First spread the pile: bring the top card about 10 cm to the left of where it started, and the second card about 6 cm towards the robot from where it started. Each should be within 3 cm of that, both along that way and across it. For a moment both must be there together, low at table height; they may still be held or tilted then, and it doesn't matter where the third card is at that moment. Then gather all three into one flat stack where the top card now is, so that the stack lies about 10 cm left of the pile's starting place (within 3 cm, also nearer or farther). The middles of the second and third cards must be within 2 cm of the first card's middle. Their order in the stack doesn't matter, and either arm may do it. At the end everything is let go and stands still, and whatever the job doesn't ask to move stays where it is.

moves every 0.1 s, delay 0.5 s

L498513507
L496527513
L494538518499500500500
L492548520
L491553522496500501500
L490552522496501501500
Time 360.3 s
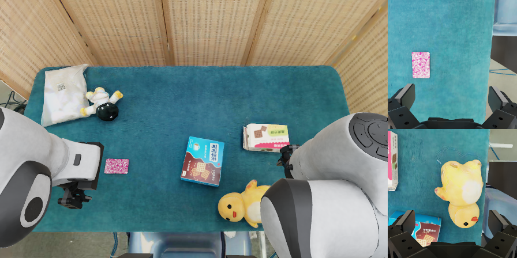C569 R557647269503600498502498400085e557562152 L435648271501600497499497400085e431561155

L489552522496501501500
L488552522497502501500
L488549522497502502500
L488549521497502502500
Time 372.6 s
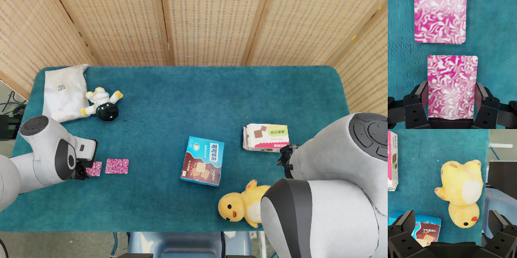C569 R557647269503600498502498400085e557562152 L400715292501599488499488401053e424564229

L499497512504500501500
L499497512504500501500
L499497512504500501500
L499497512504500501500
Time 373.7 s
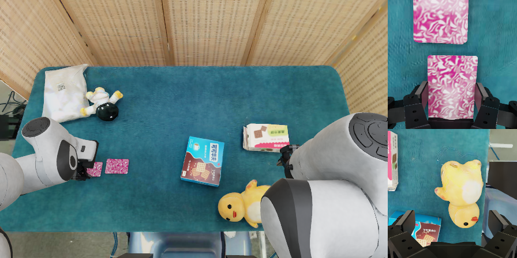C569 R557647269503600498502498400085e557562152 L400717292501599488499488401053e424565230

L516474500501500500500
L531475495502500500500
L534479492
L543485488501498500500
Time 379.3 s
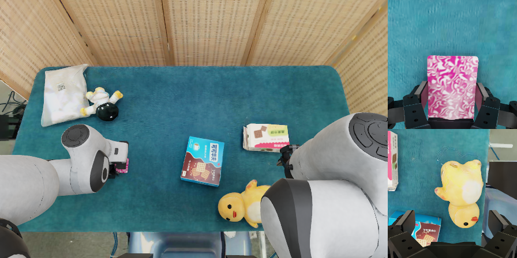C569 R557647269503600498502498400085e557562152 L425718296500600499499499400054e431564230

L499462474503499499500
L500472477504499499500
L500487473505499500500
L499498475504499500500
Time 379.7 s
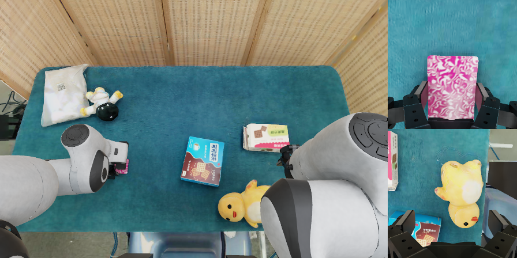C569 R557647269503600498502498400085e557562152 L425717294500600496499496400054e431563227

L499504480505499500500
L498504488505499500500
L499506498506499500500
L499506506506500500500
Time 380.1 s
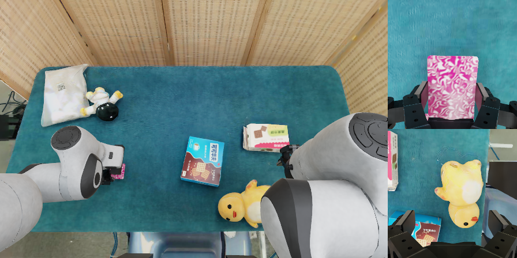C569 R557647269503600498502498400085e557562152 L425709286500600496499496400054e431559218

L499507511506500500500
L499507513505499500500
L499509514504499500500
L499511514504499500500
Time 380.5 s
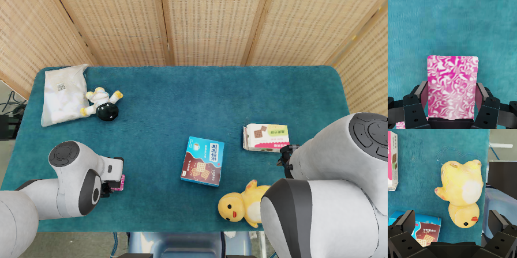C569 R557647269503600498502498400085e557562152 L425712277500600495499495400053e431558214

L499511515504499500500
L499511515504499500500
L499511515504499500500
L499508516504499500500
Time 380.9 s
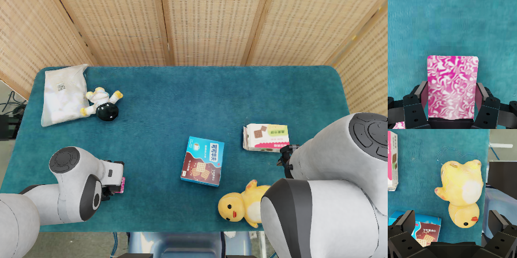C569 R557647269503600498502498400085e557562152 L425714277500600497499497400053e431558215

L499505517504499499500
L500503517504499499500
L500502518504498499500
L501502518504498499500
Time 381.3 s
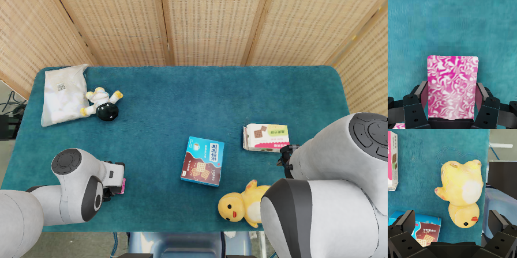C569 R557647269503600498502498400085e557562152 L425716276500600496498496400053e431559217

L502502518504498499500
L502502516504499500500
L501503511
L500503506
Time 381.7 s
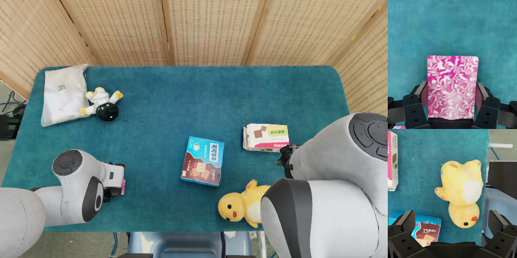C569 R557647269503600498502498400085e557562152 L424717276500600496498496400053e430559219

L500502501
hold
L501498499
L501497499
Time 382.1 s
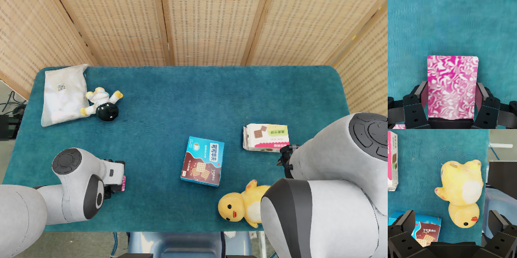C569 R557647269503600498502498400085e557562152 L425717280500600500499500400053e430560220

L501497499
L501497499
L501497499
L501497499
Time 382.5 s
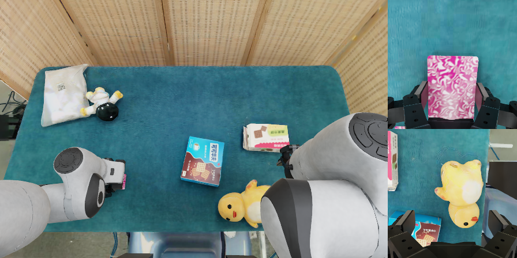C569 R557647269503600498502498400085e557562152 L424718280500600500499500400053e430561222

L501497499
L501497499
L501497499
L500498499
L500498498
L500499497
L500500497
L500500497
L500500498
hold
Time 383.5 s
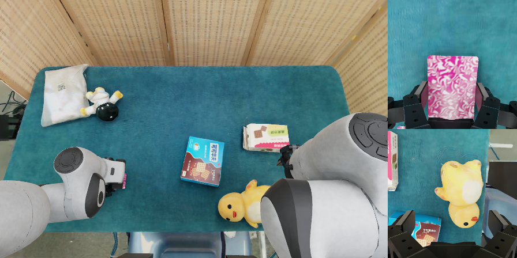C569 R557647269503600498502498400085e557562152 L425718281500600501499501400053e430560222

hold
hold
hold
L499482501
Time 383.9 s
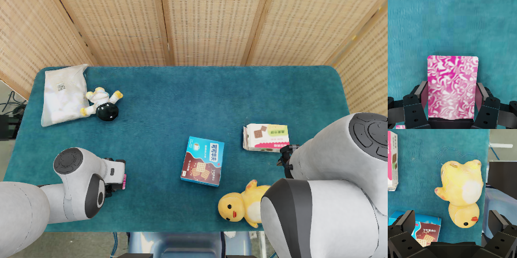C569 R557647269503600498502498400085e557562152 L425717280500600500499500400053e431560221

L498465501
L485463508
L472467515
L467478515
L460491518499503500500
L454500520498504501500
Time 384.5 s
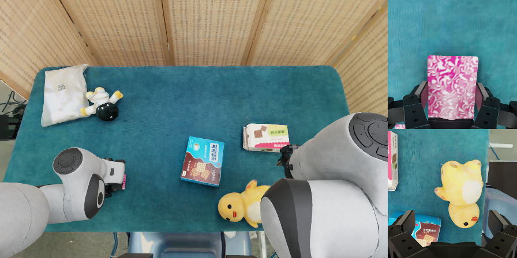C569 R557647269503600498502498400085e557562152 L425716280500600500500500400053e430559218

L458504519497504501500
L459511521497504501500
L462517521497504500500
L465520520497504500500
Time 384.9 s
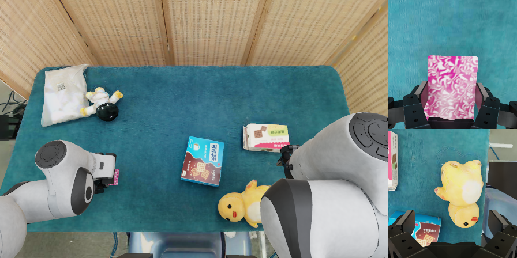C569 R557647269503600498502498400085e557562152 L420707283501600502502502400053e429556210

L469521518497504500500
L477519514497503500500
L485520511498503499500
L490521508498503499500
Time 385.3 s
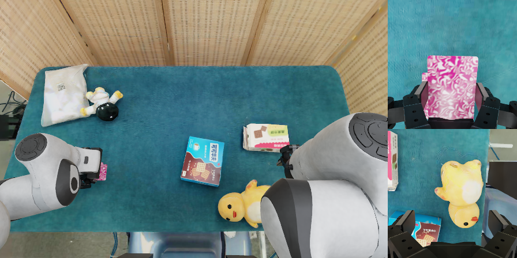C569 R557647269503600498502498400085e557562152 L408705288500600502502502400053e427557212

L493521506499503499500
L493519506499503499500
L493519507
L493519509
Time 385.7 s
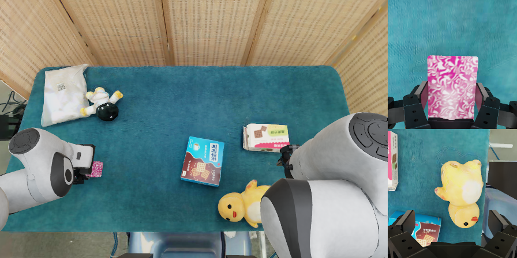C569 R557647269503600498502498400085e557562152 L402708290500600501501501400053e426559218

L493518509
L494518509
L494518509
L494516508
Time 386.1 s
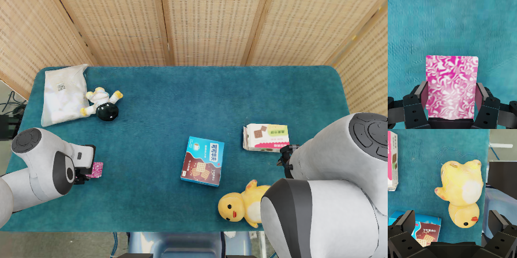C569 R557647269503600498502498400085e557562152 L402711290500600499501499400053e425560221

L494514508
L494512508
L494511508
L494510509
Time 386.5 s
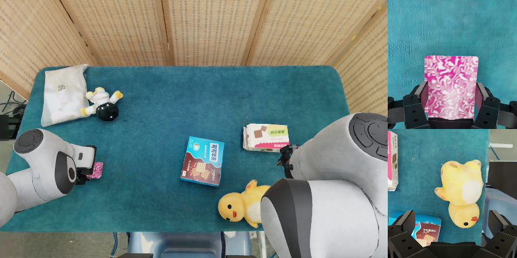C569 R557647269503600498502498400085e557562152 L402713290500600499501499400053e425561223

L494510507
L496508505
L498505503
L500501501
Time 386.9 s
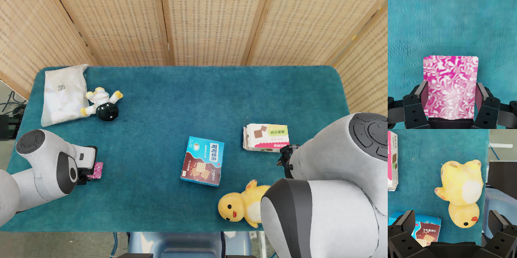C569 R557647269503600498502498400085e557562152 L402714290500600499500499400053e425562225

L501498500
L501496499
L501496499
L501496499
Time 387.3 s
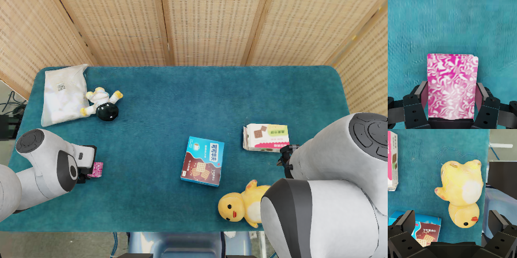C569 R557647269503600498502498400085e557562152 L400717292501600499498499400053e424564227

L501496499
L501496499
L501496499
L501497498
L501498497
L501499496
L501500496
L501500496
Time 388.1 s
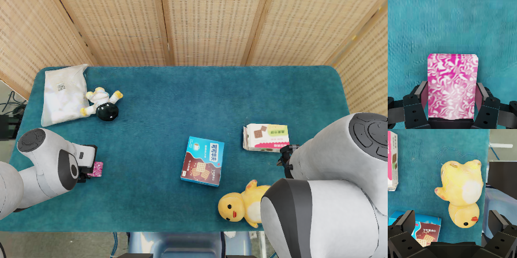C569 R557647269503600498502498400085e557562152 L400717293501600499498499400053e423564228

L501500497
hold
hold
hold
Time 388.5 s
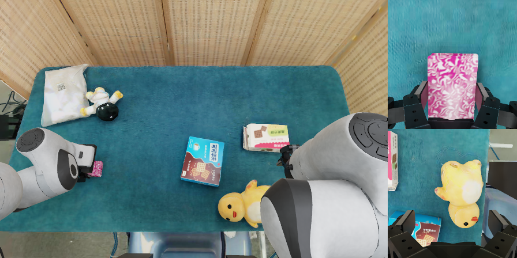C569 R557647269503600498502498400085e557562152 L400716293501600500498500400053e423564228

hold
L500500501500500501518
L500500501500500501518
L500499501500500501518
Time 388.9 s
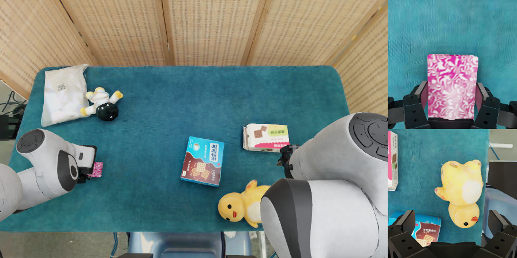C569 R557647269503600498502498400085e557562152 L400716292501600499498499400053e424564227

L500499501500500501506
L499479500
L499458500
L499436499
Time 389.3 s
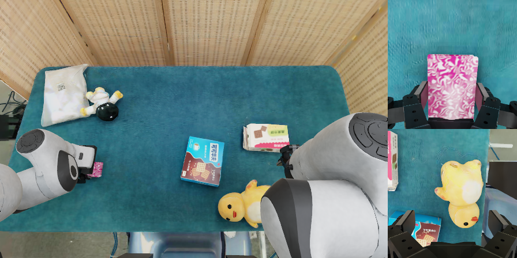C569 R557647269503600498502498400085e557562152 L400716292501600499498499400066e424563227

L500420499
L500437498
L499460497
L498485495
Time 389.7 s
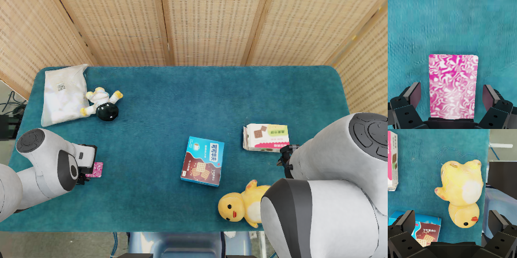C569 R557647269503600498502498400085e557562152 L400714292501600499498499400072e424562223

L498503494
L497509495498499502500
L497507498
L497504503
